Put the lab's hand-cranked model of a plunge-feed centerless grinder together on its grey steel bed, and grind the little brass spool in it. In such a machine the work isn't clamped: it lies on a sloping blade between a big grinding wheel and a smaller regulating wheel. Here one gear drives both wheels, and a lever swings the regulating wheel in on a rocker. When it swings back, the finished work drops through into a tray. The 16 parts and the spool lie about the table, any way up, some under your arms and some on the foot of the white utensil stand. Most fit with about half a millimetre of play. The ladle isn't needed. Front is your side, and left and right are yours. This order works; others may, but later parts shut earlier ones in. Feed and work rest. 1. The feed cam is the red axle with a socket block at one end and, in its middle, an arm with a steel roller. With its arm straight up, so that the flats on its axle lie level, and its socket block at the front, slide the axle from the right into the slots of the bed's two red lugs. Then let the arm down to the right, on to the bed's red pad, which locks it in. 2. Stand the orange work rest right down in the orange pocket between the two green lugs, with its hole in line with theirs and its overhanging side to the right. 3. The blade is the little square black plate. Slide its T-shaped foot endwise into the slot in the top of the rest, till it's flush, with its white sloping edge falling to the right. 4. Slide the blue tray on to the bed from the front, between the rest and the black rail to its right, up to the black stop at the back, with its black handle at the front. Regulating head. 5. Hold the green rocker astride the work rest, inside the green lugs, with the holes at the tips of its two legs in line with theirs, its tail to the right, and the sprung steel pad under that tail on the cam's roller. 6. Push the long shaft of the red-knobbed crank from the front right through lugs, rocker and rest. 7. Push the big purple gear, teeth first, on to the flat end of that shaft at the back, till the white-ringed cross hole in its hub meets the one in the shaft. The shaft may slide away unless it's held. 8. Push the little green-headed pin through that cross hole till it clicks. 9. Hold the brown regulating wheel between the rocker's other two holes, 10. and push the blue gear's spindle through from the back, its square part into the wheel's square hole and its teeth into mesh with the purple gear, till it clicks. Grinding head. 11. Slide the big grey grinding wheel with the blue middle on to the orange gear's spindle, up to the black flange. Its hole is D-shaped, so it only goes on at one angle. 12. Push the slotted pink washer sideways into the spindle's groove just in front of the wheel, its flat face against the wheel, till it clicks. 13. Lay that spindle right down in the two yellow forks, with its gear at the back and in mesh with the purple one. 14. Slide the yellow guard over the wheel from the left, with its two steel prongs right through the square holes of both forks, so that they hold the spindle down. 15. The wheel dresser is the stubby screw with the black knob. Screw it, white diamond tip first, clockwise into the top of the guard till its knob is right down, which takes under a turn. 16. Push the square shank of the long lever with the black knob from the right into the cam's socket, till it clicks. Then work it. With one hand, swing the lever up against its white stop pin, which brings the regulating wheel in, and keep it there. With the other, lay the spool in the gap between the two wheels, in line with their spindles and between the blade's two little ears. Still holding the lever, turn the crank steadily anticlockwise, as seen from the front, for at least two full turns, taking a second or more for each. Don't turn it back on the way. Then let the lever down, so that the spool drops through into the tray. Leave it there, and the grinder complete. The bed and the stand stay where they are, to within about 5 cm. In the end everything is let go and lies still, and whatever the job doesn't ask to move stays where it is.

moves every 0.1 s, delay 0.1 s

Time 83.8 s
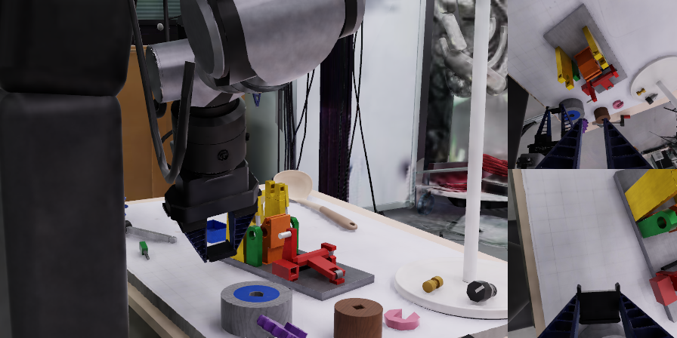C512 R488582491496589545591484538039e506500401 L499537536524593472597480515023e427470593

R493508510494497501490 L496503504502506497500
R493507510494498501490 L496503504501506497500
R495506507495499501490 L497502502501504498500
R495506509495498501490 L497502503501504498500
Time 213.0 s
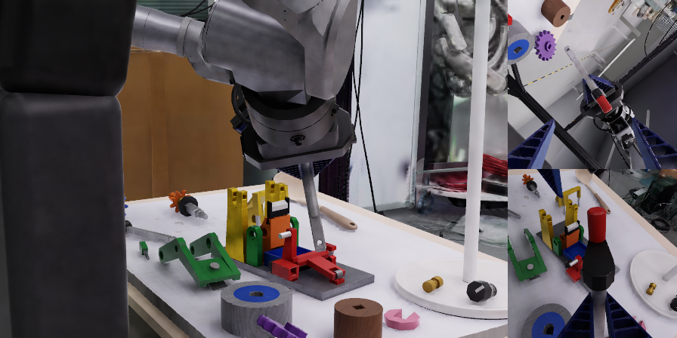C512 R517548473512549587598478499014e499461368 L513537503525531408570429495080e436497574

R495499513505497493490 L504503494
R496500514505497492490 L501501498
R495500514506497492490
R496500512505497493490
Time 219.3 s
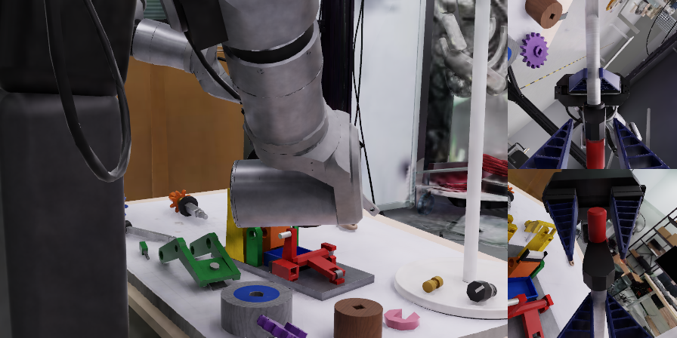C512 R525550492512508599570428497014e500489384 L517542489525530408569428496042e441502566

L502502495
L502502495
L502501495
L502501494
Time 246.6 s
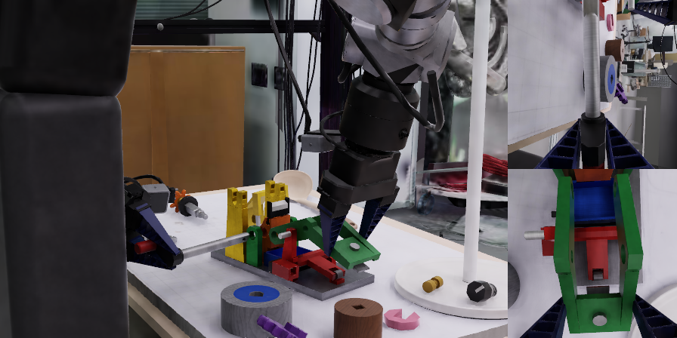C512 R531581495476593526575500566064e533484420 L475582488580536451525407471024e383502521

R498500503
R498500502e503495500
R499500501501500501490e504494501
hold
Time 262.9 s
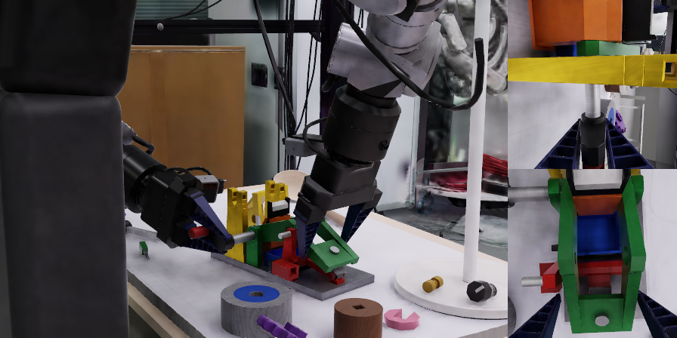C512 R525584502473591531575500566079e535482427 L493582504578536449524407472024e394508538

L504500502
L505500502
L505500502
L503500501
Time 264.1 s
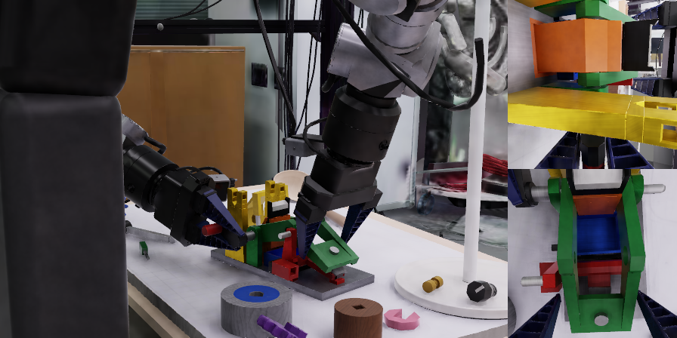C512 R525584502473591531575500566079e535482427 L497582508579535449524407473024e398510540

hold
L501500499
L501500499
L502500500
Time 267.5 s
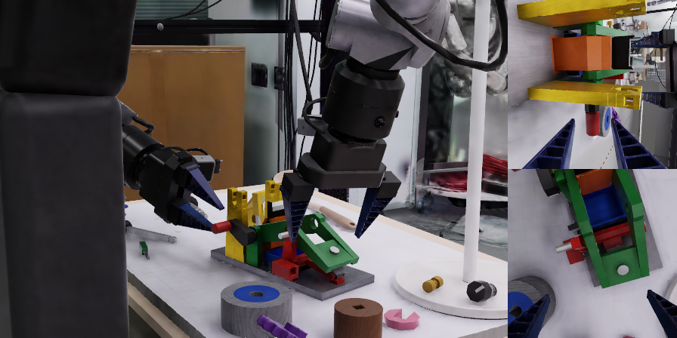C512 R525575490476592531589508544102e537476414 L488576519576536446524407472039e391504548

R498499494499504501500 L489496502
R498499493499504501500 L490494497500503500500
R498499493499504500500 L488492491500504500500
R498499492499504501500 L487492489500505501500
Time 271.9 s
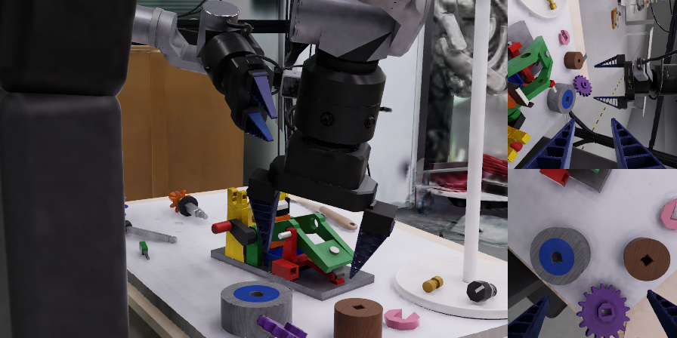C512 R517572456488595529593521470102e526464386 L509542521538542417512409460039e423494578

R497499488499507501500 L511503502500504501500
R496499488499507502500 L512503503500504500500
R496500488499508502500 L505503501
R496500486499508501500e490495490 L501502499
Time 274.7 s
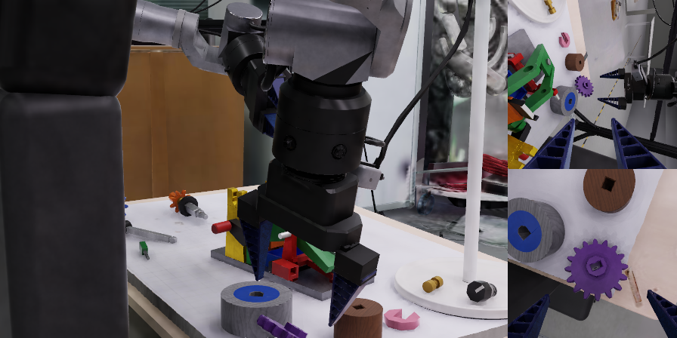C512 R513577438494596528573524435102e517459377 L514543522533542415510409459039e432494578

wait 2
R498513504501501498500
R497522506501501497500
R495520505501500498500
R499516503
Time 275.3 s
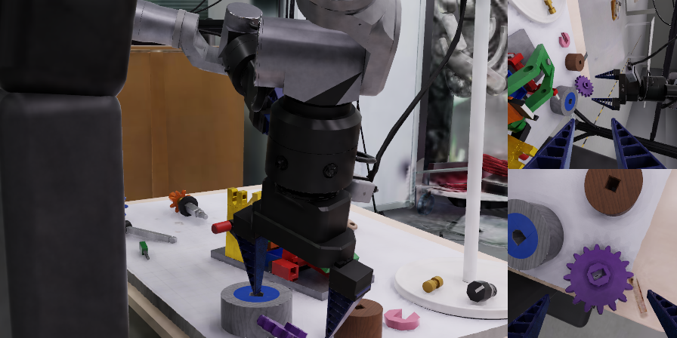C512 R512582440497595530573523436102e515464377 L514543522533542415510409459039e432494578

R499515503
R499513503
R500510503
R501508502
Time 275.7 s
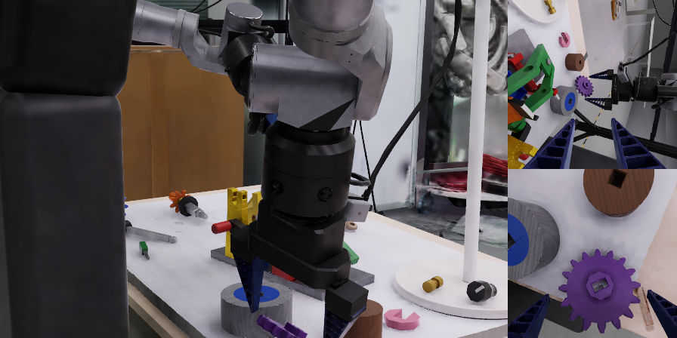C512 R511588441497595530573522436102e514470379 L514543522533542415510409459039e432494578

R500506502
R500505502
R500504501
R501504501
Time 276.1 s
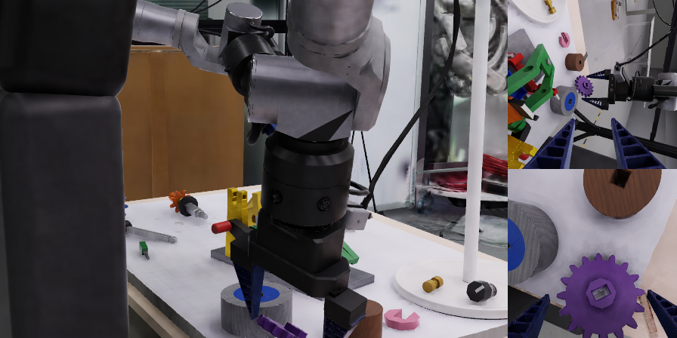C512 R511590442497595530573522436102e514472380 L514543522533542415510409459039e432494578

R501505502
R500505502
R500503501
hold
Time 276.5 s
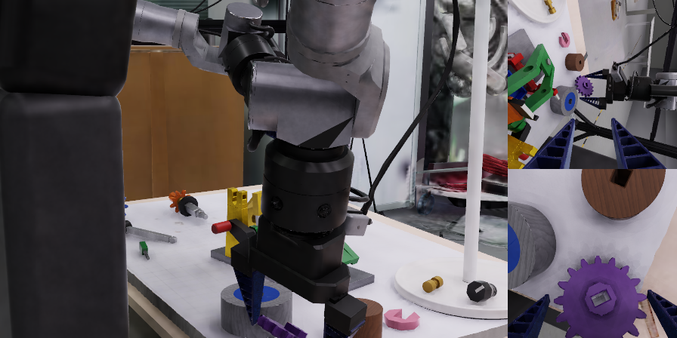C512 R511592442497595530573522436102e514473380 L514543522533542415510409459039e432494578

hold
hold
R500500500500500500460
R500500500500500500460
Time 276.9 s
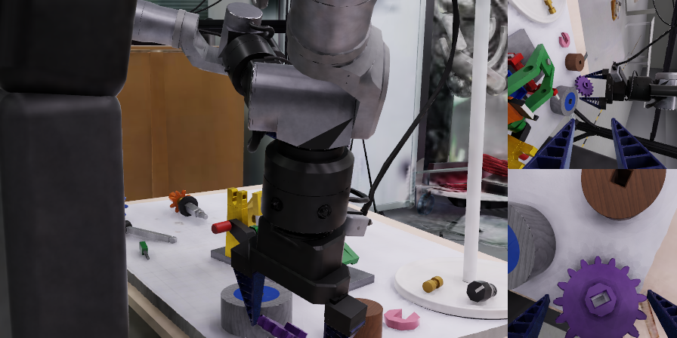C512 R511592442497595530573522436096e514474380 L514543522533542415510409459039e432494578

R500500500500500500460
R500500500500500500460
R500500500500500500460
R500500500500500500460
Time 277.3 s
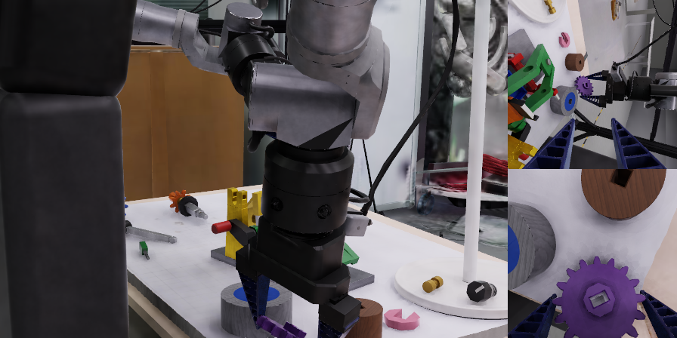C512 R511592442497595530573522436087e514474380 L514543522533542415510409459039e432494578

hold
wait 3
R500494500 L503499496500500500489
R500488500501500500490 L506498491500500500489
R501485500502499500490 L508496490500500500493
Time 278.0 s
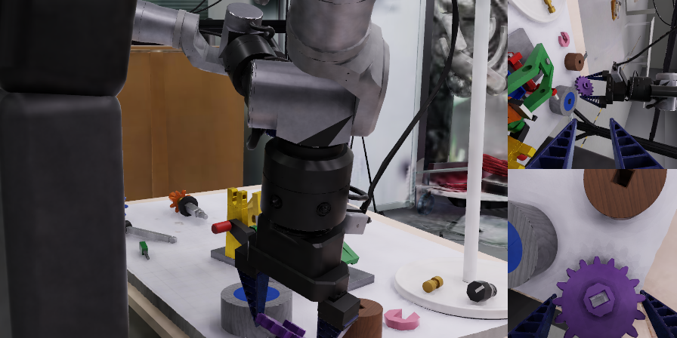C512 R512590442497595530574522436087e514472380 L515543520532542415511409459030e433494577

R500485500 L508496490
R500485500501499499490 L508496490
R500488501 L506497493
R500491503503499500490 L506497493
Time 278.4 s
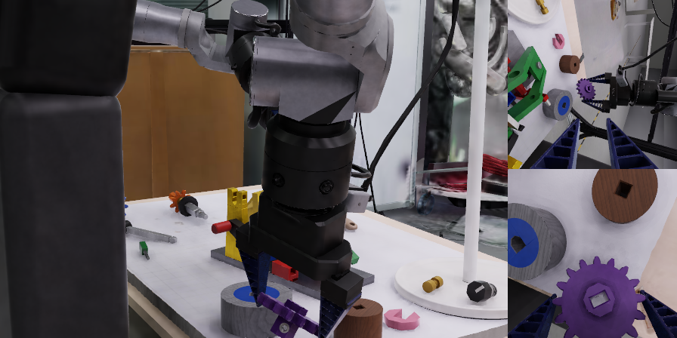C512 R512585443497595532574523437087e515468378 L517542517532542415511409459029e435495576

R502491507505497499490 L508498490
R503491508505496498490 L509497487
R502490509505496498490 L509497488
R502490509505497499490 L508496488
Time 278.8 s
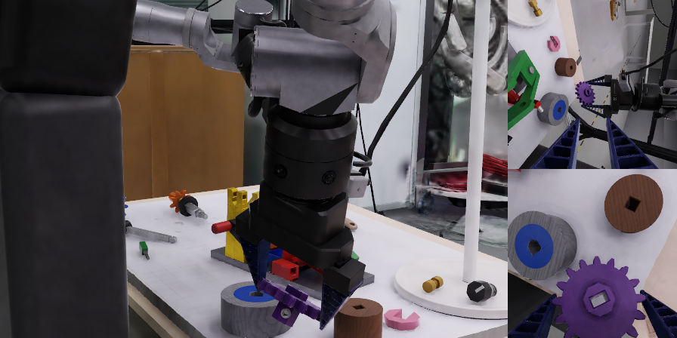C512 R512581446497592539578526443087e515465377 L520541512532542415511409459029e437495575

R502491508505497499490 L508496489
R503491509506497498490 L507499490
R503491511506496498490 L506502491
R503491511506496498490 L505504492
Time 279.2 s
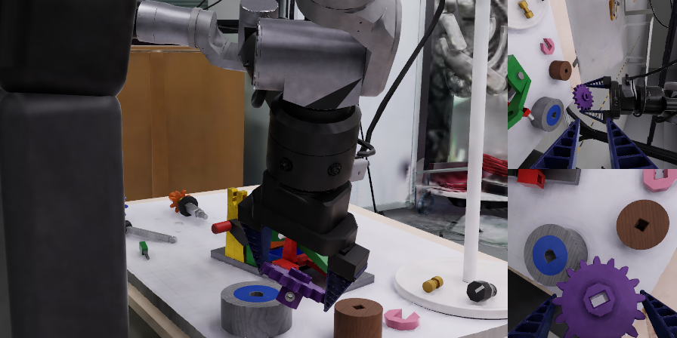C512 R513578450497589545580529448087e516463377 L522540508532542415511409459029e439496574

R504491512506497498490 L505504492
R503492511506497498490 L505504492
R502494508504497499490 L504503494
R503494507504497498490 L503501498
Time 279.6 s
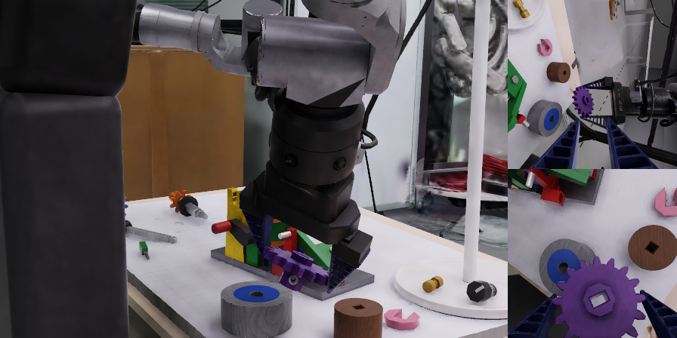C512 R514574455496585553584532455087e517461377 L524542504532542415510409459029e441497572

R505492510505497497490 L502500501
R504492511505497498490 L502500502
R504492511506497498490 L502500501
R504492511506497497490 L502500501
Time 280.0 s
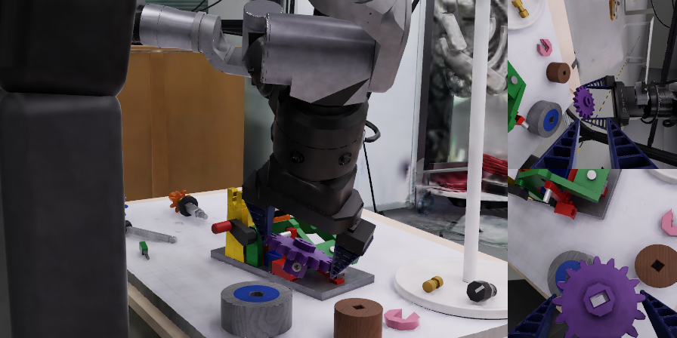C512 R515571459497581559586532461087e518460378 L524542504532542415511409459029e441497572

R503495507504498498490 L502500501
R503494508504497498490 L502500501
R504493510505497497490 L502500501
R505492511505497497490 L502500501
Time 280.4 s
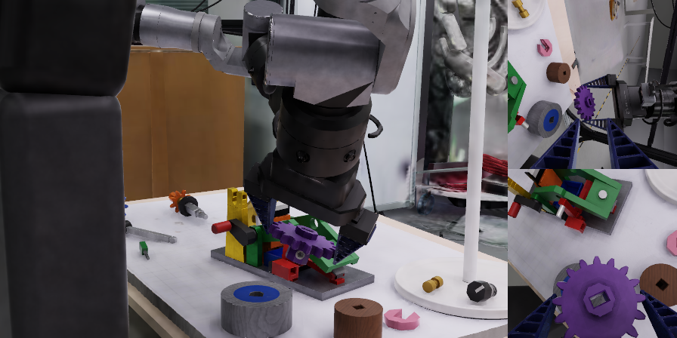C512 R516568463497576565589532467087e519460378 L524542504532542415511409459029e441497572

R504493511506497497490
R504492512506497497490
R502495508504498498490
R503494510504498498490
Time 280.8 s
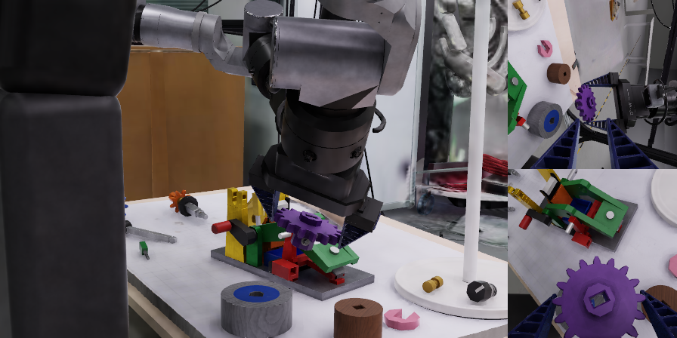C512 R518565468497570571591531474087e520460379 L524542504532542415511409459029e441497572

R503493511505498497490
R504492513506497496490
R503493512506497497490
R504493512506497497490
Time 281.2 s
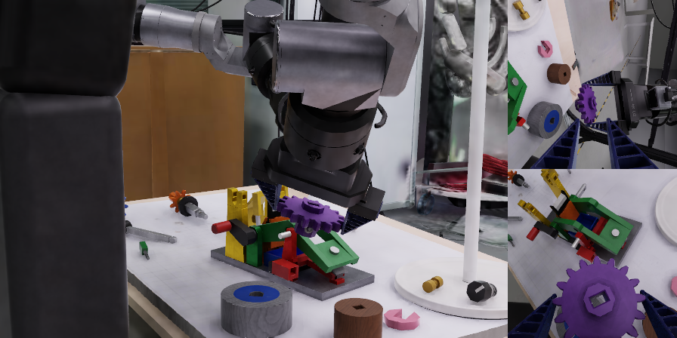C512 R519562472497566575593529479087e520460380 L524542504532542415510409459029e442497572

R503494509505498498490
R502494509505498498490
R503493511505498497490
R504493513506498496490
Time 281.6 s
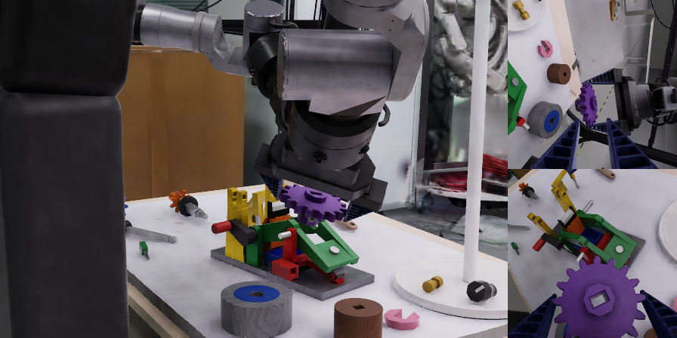C512 R520560477496560580595527484087e521461381 L525542504532542415510409459029e442497572

R504492513506498496490
R503493512506498497490
R502494509504498497490
R503495508504499497490
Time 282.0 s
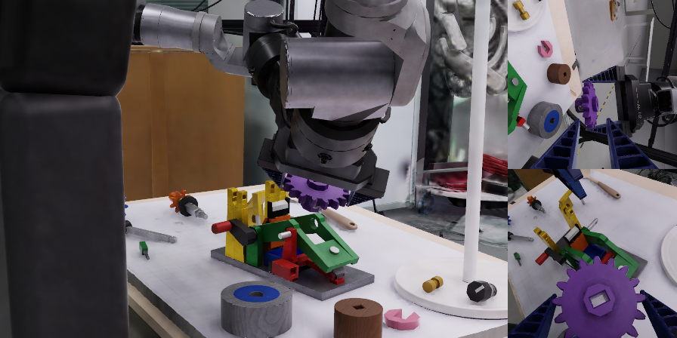C512 R521557482497553585597524489087e521464382 L525542504532542415510409459029e442497572

R503494510505499497490
R502494509505499497490
R503494508504499498490
R502495507503499498490
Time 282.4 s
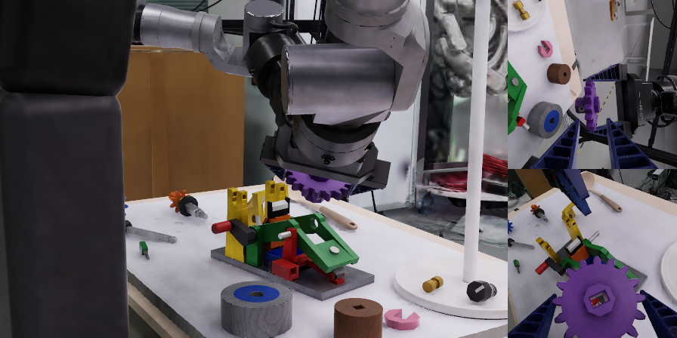C512 R522554486497547588598520492087e521466382 L525542504532542415510409459029e442497572

R502496508503499498490
R502496507504499498490
R502496506503499498490
R502497505502499498490
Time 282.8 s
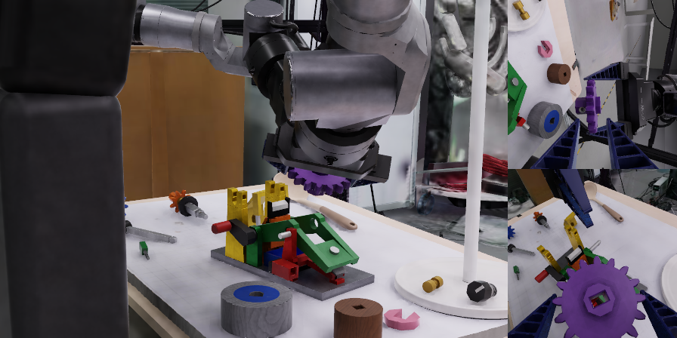C512 R523553488497543590598518495087e521467383 L525542504532542415510409459029e442497572

R502497505502499498490
R502497505502499499490
R502496505502500499490
R501497504502500499490
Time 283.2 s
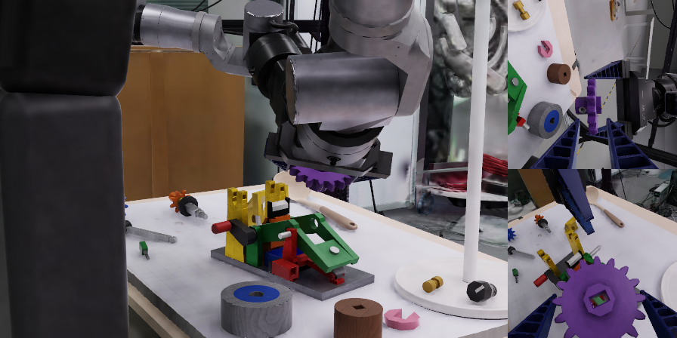C512 R523551490497541591599516496087e521468383 L525542504532542415510409459029e442497572

R501497504502500499490
R501497504502499498490
R501497504502499498490
R501498504502500499490
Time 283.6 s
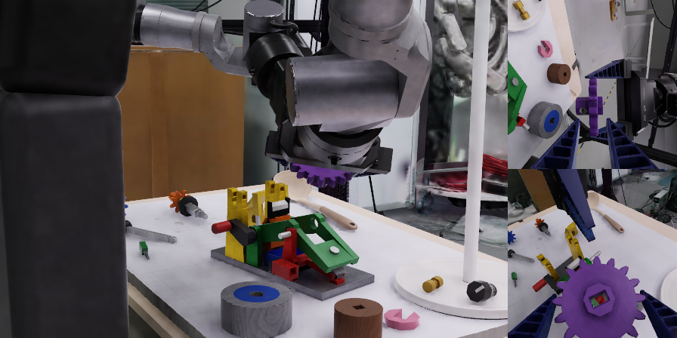C512 R523551492497539592599514498087e521469384 L525542504532542415510409459029e442497572

R502497504503500499490
R501497504
R501498504502499499490
R501498503
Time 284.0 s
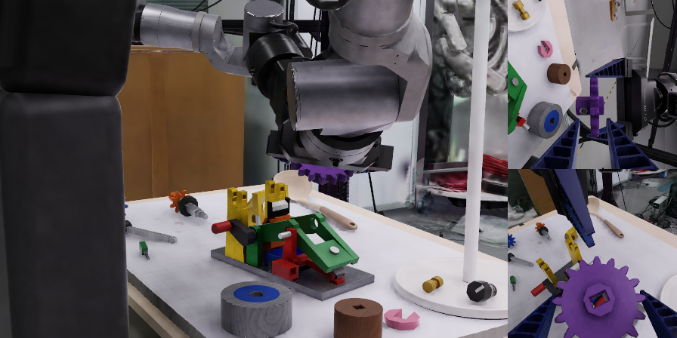C512 R524550493497536593599513498087e521470384 L525542504532542415510409459029e442497572

hold
hold
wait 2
L501501496
L502503492
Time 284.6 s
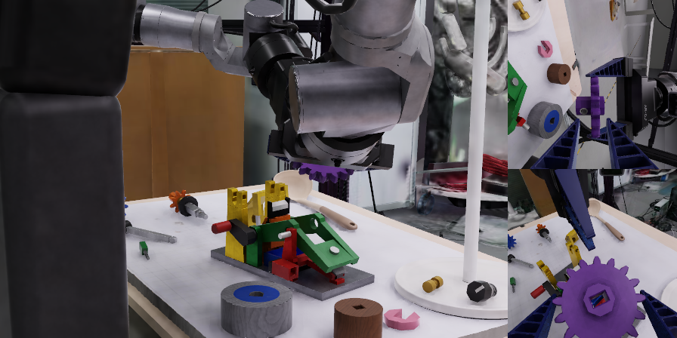C512 R524549494496535594599513499087e521470385 L525542504533542415510409459029e442497571

L501504489
L501504491
L501503492
L501502493501500501500
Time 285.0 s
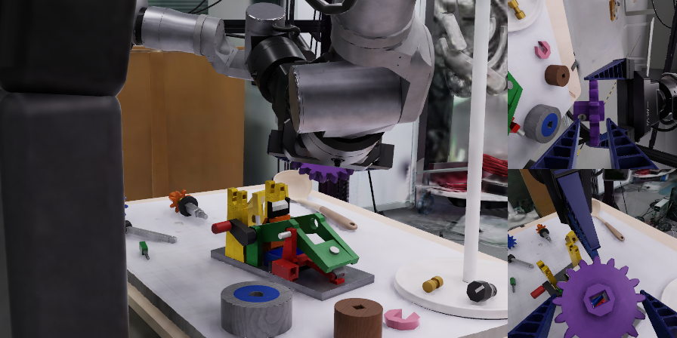C512 R524549494496535594599513499087e521470385 L526544500533542415510409459029e443498570

L501502494
L501502493
L501503494
L501503495
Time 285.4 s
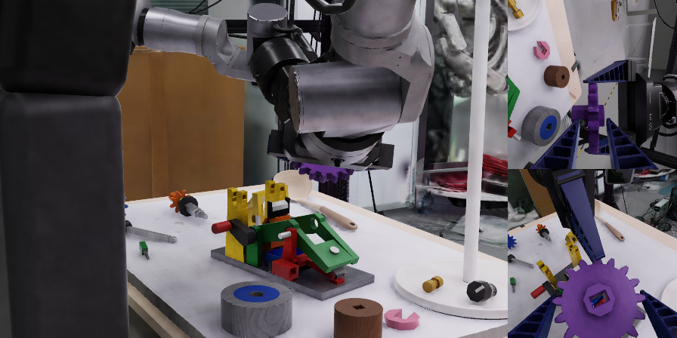C512 R524549494496535594599513499087e521470385 L526545498532543416511410458029e444498569

L501502496
L501502496
L501502496
L501502495
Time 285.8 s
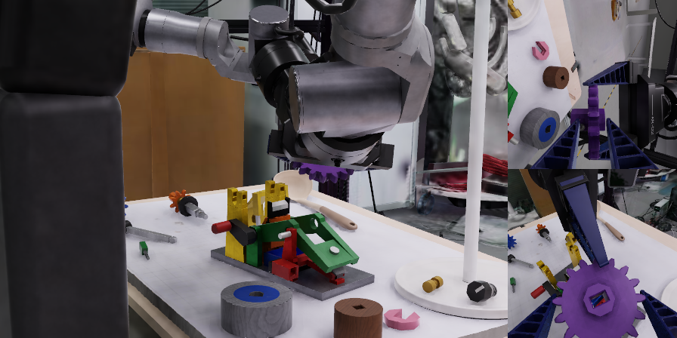C512 R524549494496535594599513499087e521470385 L527545497532543416511410458029e445499568

L501503495
L501503496
L500502497
L500501497
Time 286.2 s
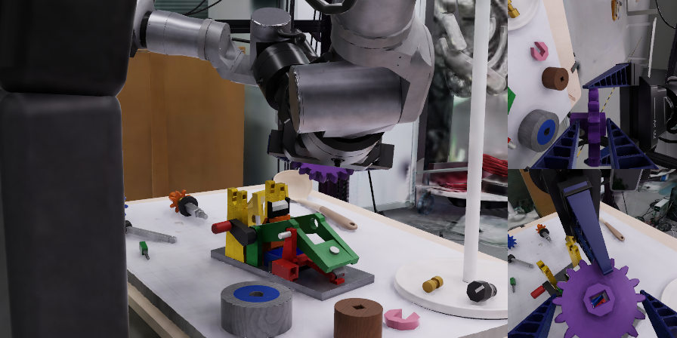C512 R524549494496535594599513499087e521470385 L528546495532543416511410458029e445499567

L501502496
L501502495
L500502497
hold
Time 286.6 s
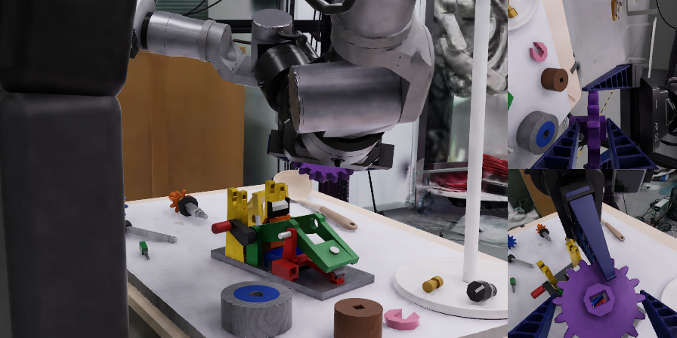C512 R524549494496535594599513499087e521470385 L528547494532543416511410458029e446500566

hold
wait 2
L500500500500500500471
L500500500500500500471
L500500500500500500484
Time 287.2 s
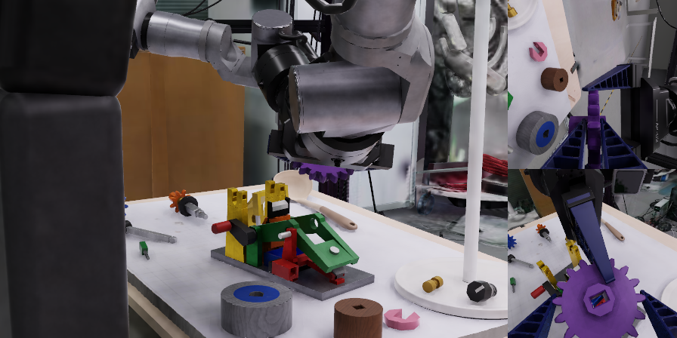C512 R524549494496535594599513499087e521470385 L528547493532543416511410458011e446500566

L500500500500500500489
L500500500500500500489
L500500500500500500489
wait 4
R500500500500500500517
R500500500500500500517
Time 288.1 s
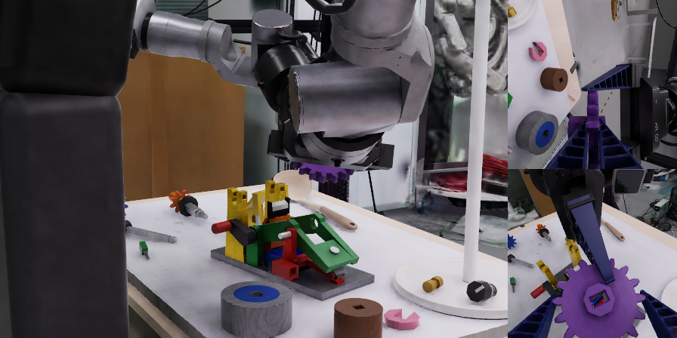C512 R524549494496535594599513499087e521470385 L528547493532543416511410458011e446500566

R500500500500500500515
hold
hold
hold
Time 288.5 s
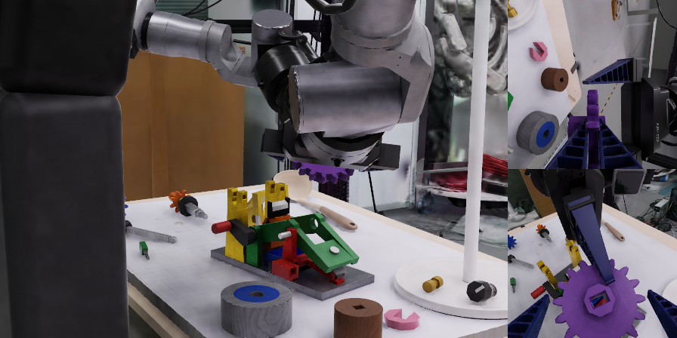C512 R524549494496535594599513499103e521470384 L528547493532543416511410458011e446500566

hold
R500497490
R500494483
R499495481
R498497490
R498498491
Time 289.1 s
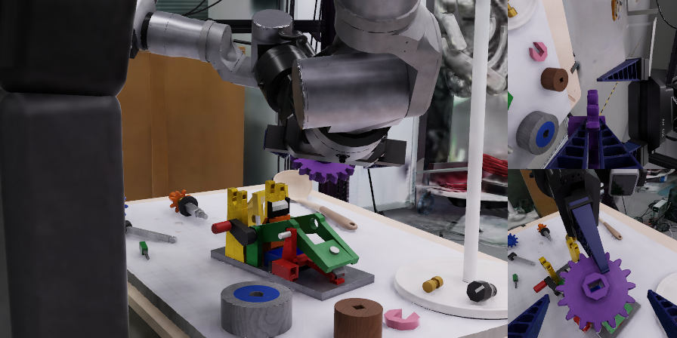C512 R525547488497535594599512499103e521466382 L528547493532543416511410458011e446500566

R498497491
R498498490
R498497492
R498498493
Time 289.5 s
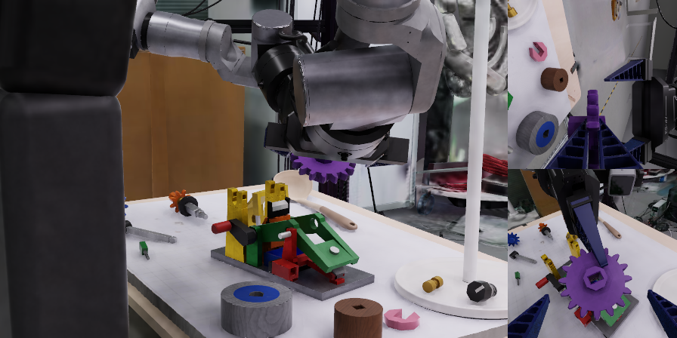C512 R525546485497535594599512499103e521463381 L528547493532543416511410458011e446500566

R498499494
R498499495
R498499494
R498499494
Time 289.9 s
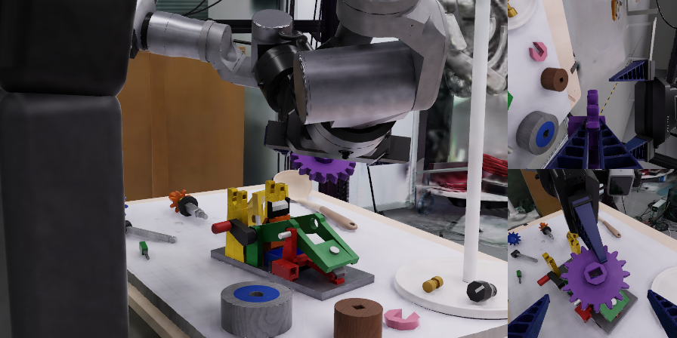C512 R525545483497535594599512499103e520461380 L528547493532543416511410458011e446500566

R498500496
hold
hold
hold
hold
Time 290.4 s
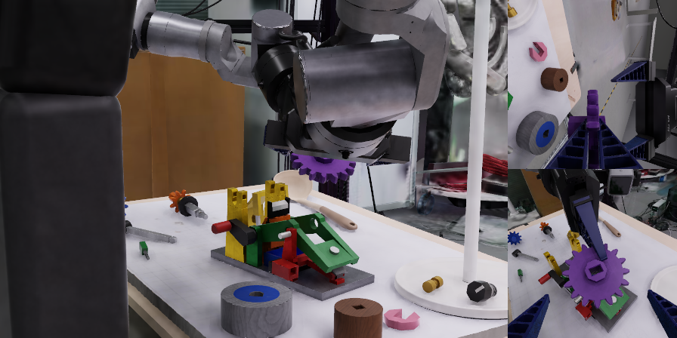C512 R525545482497535594599512499103e520461380 L528547493532543416511410458011e446500566

hold
hold
R497500498498502502460 L501498505503501498490
R493500495497503505460 L501495511506503495490
R492500495497502505460 L502494514508503494490
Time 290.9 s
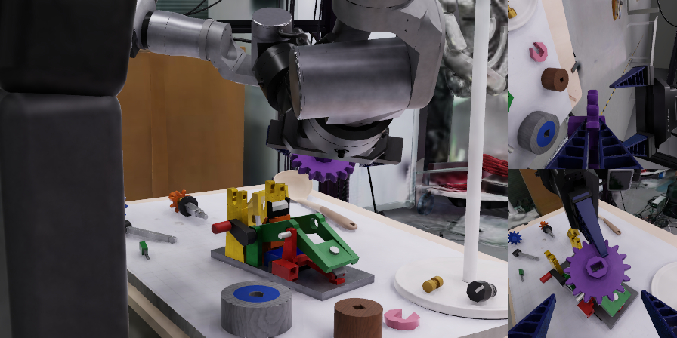C512 R523545480497537593599516497070e519460379 L528546495532545417507411455011e446499567

R492504500497503505464 L502496513507503494490
R490506505497503506476 L502498513506502495490
R489506509497503506490 L501501514506502496490
R490506510497503506500 L502500514506503495490
